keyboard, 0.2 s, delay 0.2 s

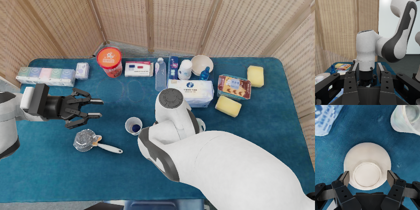R 40 799 205, 0 100 0, 56 0 -83, 72. L -190 547 200, 100 0 -2, -2 0 -100, 34. Camera 858, 0 93 36, 100 -1 0

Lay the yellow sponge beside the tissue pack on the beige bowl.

R> d22 r19 w8 e5 x40
